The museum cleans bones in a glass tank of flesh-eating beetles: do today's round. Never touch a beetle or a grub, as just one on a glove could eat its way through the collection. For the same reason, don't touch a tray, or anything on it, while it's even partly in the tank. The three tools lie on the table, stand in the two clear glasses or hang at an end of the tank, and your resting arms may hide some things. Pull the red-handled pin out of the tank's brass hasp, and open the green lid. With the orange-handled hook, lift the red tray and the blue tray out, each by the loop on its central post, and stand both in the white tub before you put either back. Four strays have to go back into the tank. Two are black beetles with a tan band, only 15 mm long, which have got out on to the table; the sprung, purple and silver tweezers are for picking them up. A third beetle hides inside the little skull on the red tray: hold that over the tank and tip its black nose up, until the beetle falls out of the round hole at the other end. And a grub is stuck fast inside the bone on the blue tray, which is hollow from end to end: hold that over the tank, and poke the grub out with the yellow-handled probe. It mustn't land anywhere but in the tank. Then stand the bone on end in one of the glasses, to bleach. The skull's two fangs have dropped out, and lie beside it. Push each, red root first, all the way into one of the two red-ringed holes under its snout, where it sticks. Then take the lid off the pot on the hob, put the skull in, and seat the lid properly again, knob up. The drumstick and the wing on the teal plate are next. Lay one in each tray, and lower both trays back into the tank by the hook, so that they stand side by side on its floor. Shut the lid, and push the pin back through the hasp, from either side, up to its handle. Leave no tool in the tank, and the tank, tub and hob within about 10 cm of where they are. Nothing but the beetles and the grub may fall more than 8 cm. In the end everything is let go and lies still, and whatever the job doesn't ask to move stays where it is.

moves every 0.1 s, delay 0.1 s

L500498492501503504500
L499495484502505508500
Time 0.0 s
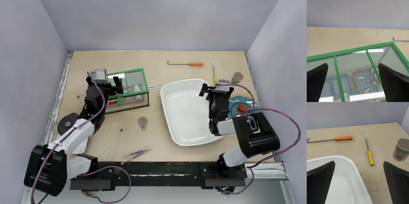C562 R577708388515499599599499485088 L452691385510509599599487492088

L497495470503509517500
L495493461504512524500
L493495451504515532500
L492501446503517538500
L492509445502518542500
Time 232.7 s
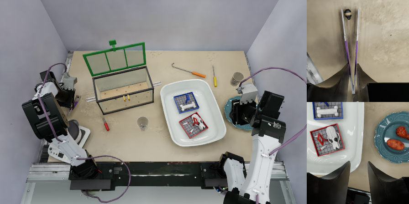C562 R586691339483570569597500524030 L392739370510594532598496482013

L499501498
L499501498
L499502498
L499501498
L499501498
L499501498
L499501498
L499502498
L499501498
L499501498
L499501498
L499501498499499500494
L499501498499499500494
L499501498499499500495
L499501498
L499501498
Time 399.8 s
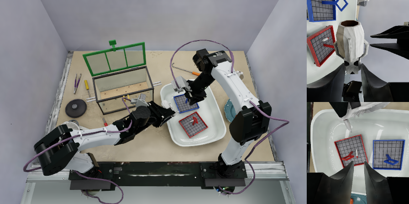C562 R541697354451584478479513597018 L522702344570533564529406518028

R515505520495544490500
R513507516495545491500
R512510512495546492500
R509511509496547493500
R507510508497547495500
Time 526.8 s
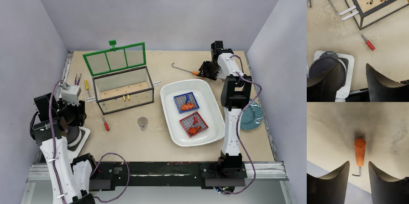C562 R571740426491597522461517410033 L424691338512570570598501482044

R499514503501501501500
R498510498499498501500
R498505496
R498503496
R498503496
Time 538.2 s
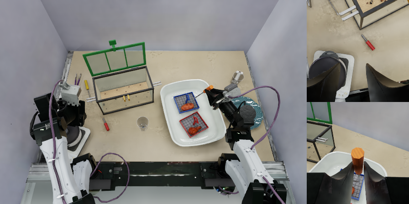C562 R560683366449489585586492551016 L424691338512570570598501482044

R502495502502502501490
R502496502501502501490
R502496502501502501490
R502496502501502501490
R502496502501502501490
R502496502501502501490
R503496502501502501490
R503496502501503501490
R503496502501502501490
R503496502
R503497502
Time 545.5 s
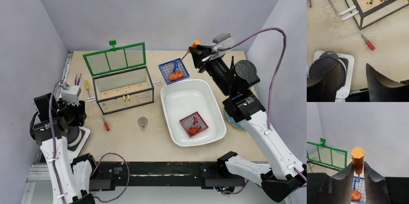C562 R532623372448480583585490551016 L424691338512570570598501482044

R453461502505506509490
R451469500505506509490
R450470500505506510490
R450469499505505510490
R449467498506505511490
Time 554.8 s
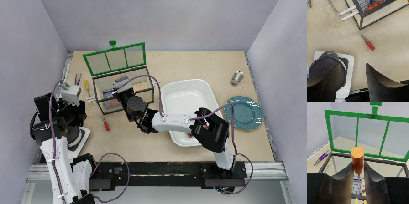C562 R463677373458486590591494542016 L424691338512570570598501482044

R497505498
R498502498
R498500497
R498500497
R499500497
R499500497
R498500497
R498499497
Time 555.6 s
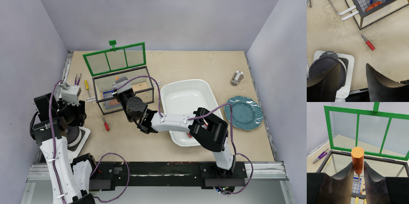C562 R462679373457487590590493542016 L424691338512570570598501482045

R498499498
R498499497
R498499497
R498473496503498501490
R498447495505497502490
R499429495505497502490
R501413494505497503490
R511408491503499504490
R519414489501501503490
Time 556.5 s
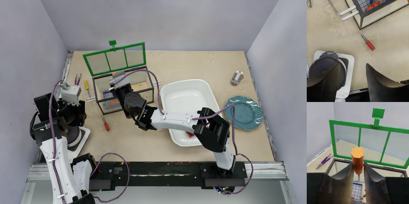C562 R461667374456484589590494543016 L424691338512570570598501482045

R529443482498500498490
R536470476495500494490
R551489466492499491490
R562499459489499490490
R568507454485496489490
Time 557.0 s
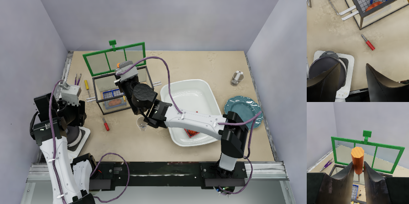C562 R471650366454487588589493545016 L424691338512570570598501482045

R569509452482494489490
R570518456479494488490
R569530461476494485490
R566534460475493484490
R566533458474492484490
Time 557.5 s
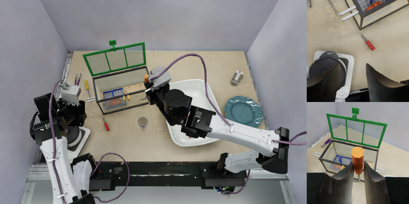C562 R497649351449507585585495552016 L424691338512570570598501482045

R570536455473492483490
R575537453472492482490
R577536451472492482490
R578535449472492482490
R570533453475492482490
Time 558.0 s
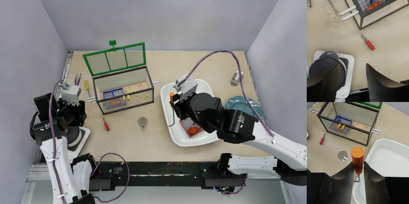C562 R520658335444539573579498562016 L424691338512570570598501482045

R563531457479492483490
R547524466483493486490
R536519473487494489490
R523510482492495493490
R515503488496496495490
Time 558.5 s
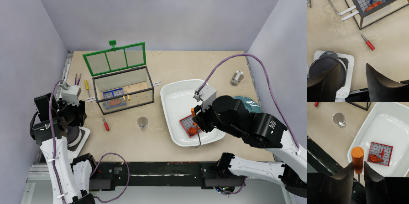C562 R539667324447561558575502567016 L424691338512570570598501482045

R507506494498498496490
R504510498498500496490
R503508500499501496490
R504508500499501496490
R504505500500501497490
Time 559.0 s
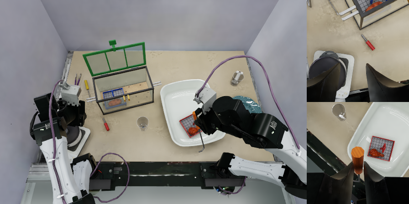C562 R540669322447565555573502568016 L424691338512570570598501482045

R505503500
R505503500
R505503500
R505502500
R505502500
R505502500
R505502500
R505502500
R505502500
R505502500
R504502500
R503502500
R503502500
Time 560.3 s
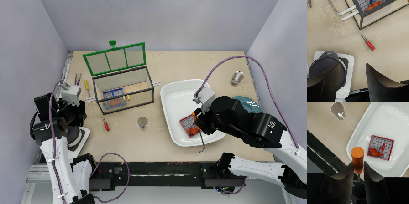C562 R540670322449566555574502568016 L424691338512570570598501482045

R503502500
R503501500
R503501500
R503501500
R503501500
R503501500
R503501500
R503501500
R511497504505500502490
R519494509510500505490
R525492516516499509490
R525485520521497513490
R516483520522494513490
R506482519522490512490
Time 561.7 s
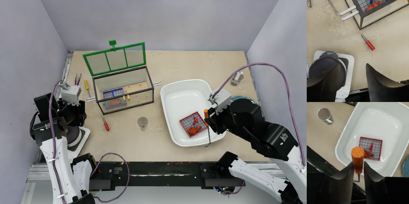C562 R553671326451556567580499560016 L424691338512570570598501482045

R498483518520486510490
R496481516521484510490
R497479515522483510490
R497479513523482510490
R500480515524483511490
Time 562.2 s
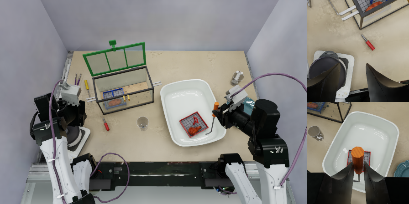C562 R561671335449538577583498556016 L424691338512570570598501482045

R503479516525483513490
R503485515525483512490
R502490512524484509490
R496503506520484505490
R493512501516486502490
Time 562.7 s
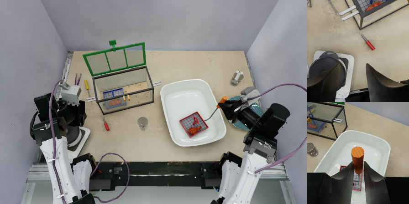C562 R568673343443514581582500558016 L424691338512570570598501482045

R493513499512490500490
R495512499508494498490
R497503500506495499490
R498500501503495500490
R498499501501496500490
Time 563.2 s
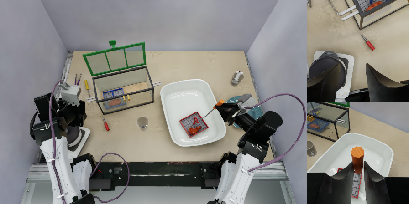C562 R567680344437506578577496563016 L424691338512570570598501482045

R498498500500496500490
R498499499500497501490
R497498498501497500490
R497497498501497500490
R497498498501497500490
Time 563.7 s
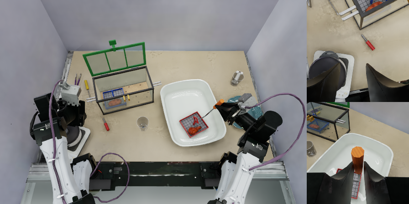C562 R567680345437505577577496563016 L424691338512570570598501482045

R497498498501497500490
R497498498501497500490
R497498498501497500490
R497498498500497500490
R497499498500497500490
R497499498500497501490
R497499498500497501490
R489498492500495501490
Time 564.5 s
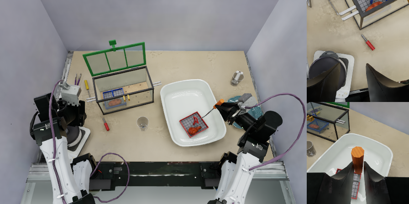C562 R567680345437505577577495564016 L424691338512570570598501482045

R482498486500494501490
R478498483500495501490
R478500483499497501490
R484503487496499503490
R489505491495501503490
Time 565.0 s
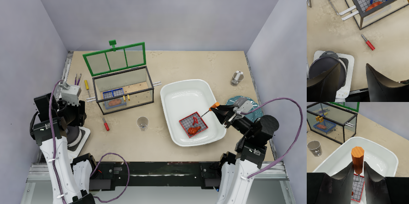C562 R561677340431502573572490568016 L424691338512570570598501482045

R497506498494503504490
R502506504494505503490
R504506505494504503490
R503505504495503503490
R502504503496502502490
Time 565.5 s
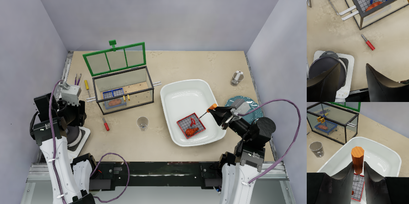C562 R559678339433503574574492567016 L424691338512570570598501482045

R502504502496501502490
R501504502497501502490
R501504501497501502490
R501504501497501502490
R501503501497501501490
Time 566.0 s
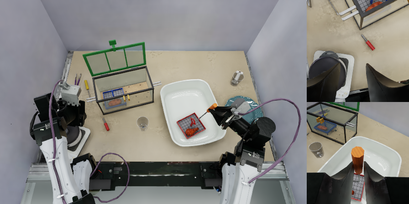C562 R559678339434503575574493566016 L424691338512570570598501482045

R501503501
R501503501
R501502501
R500502501
R500502501
R500502501
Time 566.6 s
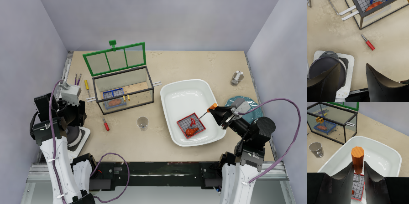C562 R559678339434503575575494566016 L424691338512570570598501482045

R501502501
R501502500
R501502500
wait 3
R507496503500499499490
R513490506501498498490
R513495506501499499490
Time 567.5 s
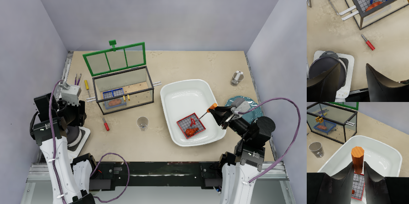C562 R560679340435505576576496565016 L424691338512570570598501482045

R506500501502499499490
R497500497504498498490
R495500497504497498490
R496499499503498498490
R497499500503498499490
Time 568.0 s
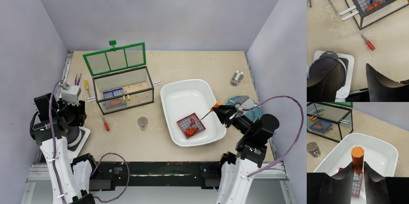C562 R564680342437506577578498563016 L424691338512570570598501482045

R497499500503498499490
R499499501503499499490
R499498500503499499490
R498497500503499499490
R498498500
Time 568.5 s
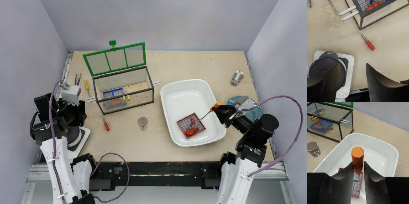C562 R564680342436505577577498564016 L424691338512570570598501482045

R498498500
R499498500
R499498500
R499498500
R499498500
R499498500
R493498496
R486497492502498499490
R482496489
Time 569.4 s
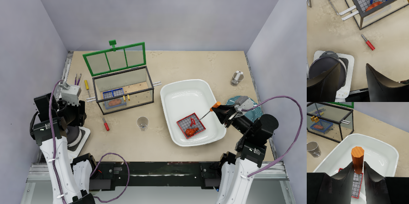C562 R563680341435505576576496565016 L424691338512570570598501482045

R483498489
R488493491500503501490
R490486491501504501490
R496494497499504502490
R502502502496505502490
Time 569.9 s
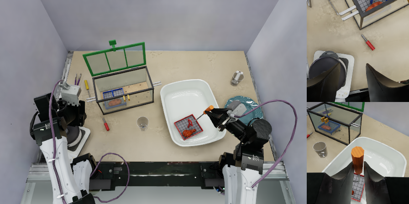C562 R555678337432503573573492568016 L424691338512570570598501482045

R505505504496505502490
R504504503497504501490
R503504502497503501490
R502503501498502500490
R502503501
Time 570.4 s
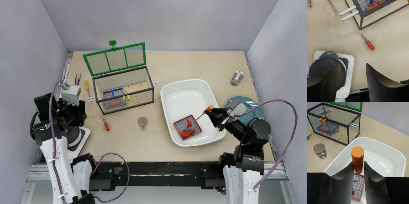C562 R555678338434503575575494566016 L424691338512570570598501482045

R501503501
R501502501
R501502501
R501502501
R501502501
R501502501
R501502500
R501502500
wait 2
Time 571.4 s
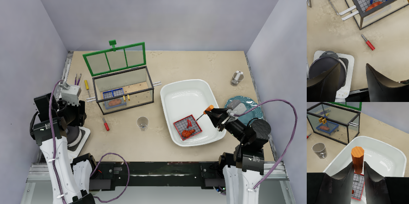C562 R556679338434504575575495566016 L424691338512570570598501482045

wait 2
R504498502501501500490
R507495503503502500490
R507494500504507501490
R504494496506511502490
R500494494506511503490
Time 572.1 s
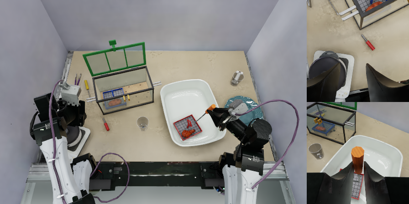C562 R558679339438504578578496563016 L424691338512570570598501482045

R503497497503512505490
R510505508497513504490
R512512514493512503490
R509511512494508502490
R506508509496505502490
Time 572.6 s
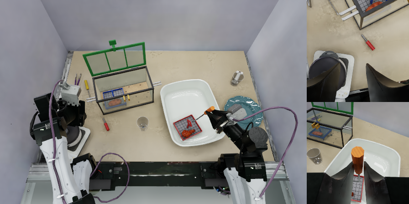C562 R556678337444500583583495556016 L424691338512570570598501482045

R504504505498503501490
R502501503
R502499502
R502499502
hold
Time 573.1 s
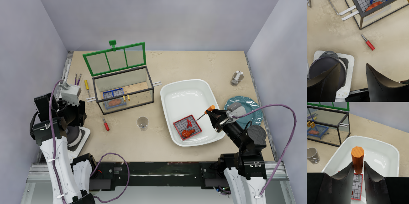C562 R558680338446502584584497554016 L424691338512570570598501482045

hold
R497484493505501502490
R494469486510501504490
R492469485509501505490
R495469487508503506490
R500476498505507506490
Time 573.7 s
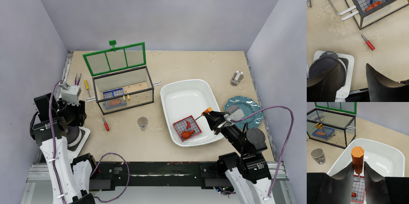C562 R553677335442499581581496558016 L424691338512570570598501482045

R500481504502508505490
R502498507498508502490
R503512509495507499490
R505512507496506499490
R504510505497504500490
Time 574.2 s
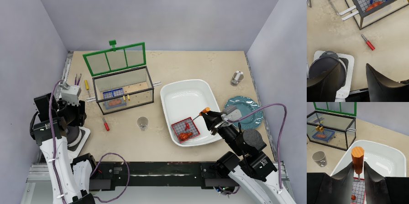C562 R551676335445499584584497555016 L424691338512570570598501482045

R501508502497502500490
R500506501
R500503501
hold
hold
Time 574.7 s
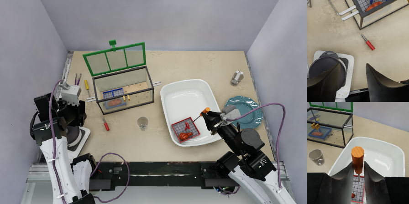C562 R552679335447502585585498553016 L424691338512570570598501482045

hold
hold
R503497498502500502490
R506495496504500503490
R508496494505502504490
R508497491505503504490
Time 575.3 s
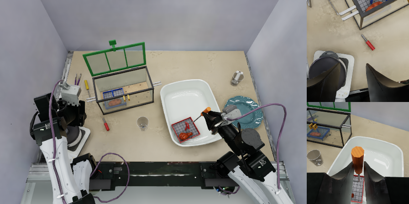C562 R554679336450501586586498550016 L424691338512570570598501482045

R501504494501501501490
R500510500497502498490
R504509505496504497490
R504507505497504498490
R503504503498503499490
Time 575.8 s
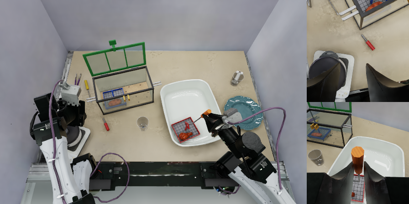C562 R553681334449501586586499551016 L424691338512570570598501482045

R503500501
R503499501
R502499500
R502499500
hold
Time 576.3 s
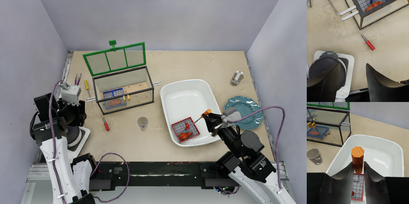C562 R554681335450502587587499550016 L424691338512570570598501482045

hold
R501498500
R501498500
hold
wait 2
R499495500503501500490
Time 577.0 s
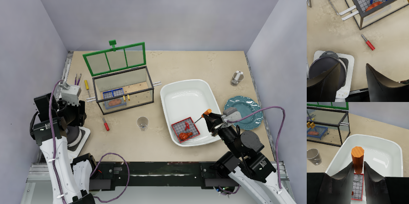C562 R554681335451502587587499549016 L424691338512570570598501482045

R498491500504501500490
R497491499504501501490
R498491501503503503490
R499491501503504503490
R498491501502504503490
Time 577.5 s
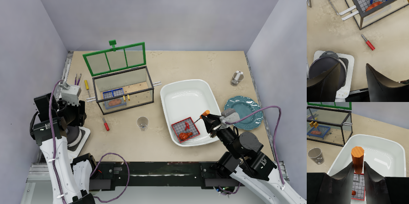C562 R552681334449502586586499551016 L424691338512570570598501482045

R499492502502504503490
R500492503502505503490
R501495503501504502490
R500499501500502500490
R501500502
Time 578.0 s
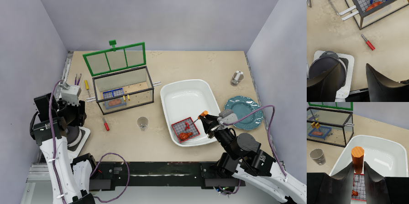C562 R550681333450502587587498550016 L424691338512570570598501482045

hold
hold
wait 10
R500486498502500505490
R501474497504501508490
R500474497503501508490
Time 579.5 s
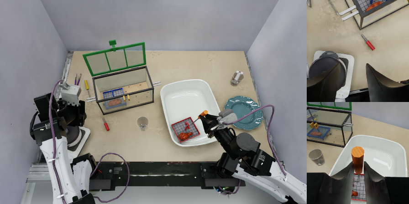C562 R550681333451502587587499549016 L424691338512570570598501482045

R499476497503501507490
R499493499500502501490
R497509500498501496490
R498509500498501497490
R500507501
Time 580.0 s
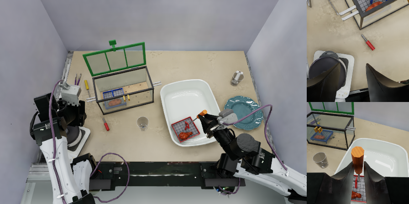C562 R548678333451500587587500549016 L424691338512570570598501482045

R500506500
R500505499
R499506499
R499505499
R499505500
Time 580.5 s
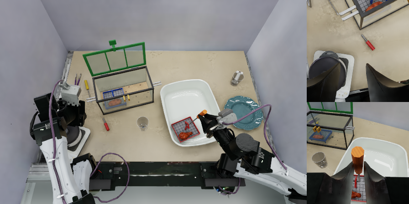C562 R549678333452501587587500548016 L424691338512570570598501482045

R500505500
R499505500
R499505500
R499505499
R500505500
R500505500
R502491499501499498490
R504478498503498499490
R505468498504497501490
R506461498505497502490
R504457497505496504490
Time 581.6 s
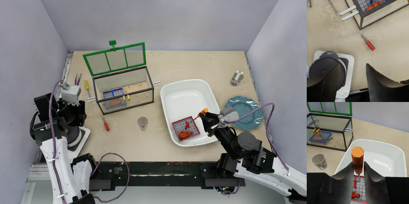C562 R550674333453500588588500547016 L424691338512570570598501482045

R501455495506495505490
R500448494505495504490
R500443494504496503490
R502434494503497502490
R503431494503497501490
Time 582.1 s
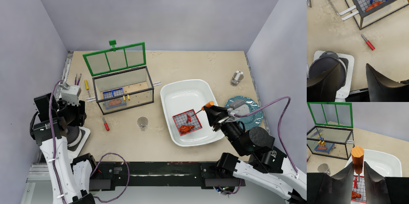C562 R550658333452495588588502548016 L424691338512570570598501482045

R501436497503498500490
R497443501502498500490
R483452511503499500490
R472457520504499501490
R459460529504499502490
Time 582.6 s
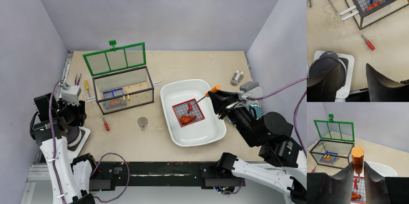C562 R548637336453494588588503547016 L424691338512570570598501482045

R453455535505499504490
R454447539507502506490
R457442539508503509490
R459442538508503509490
R460446538508504509490
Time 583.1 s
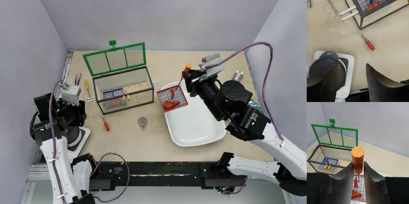C562 R526631353455500589589499545016 L424691338512570570598501482045

R462447537507504510490
R461452537506504511490
R461461538505504508490
R462468539504504506490
R462469539503504506490
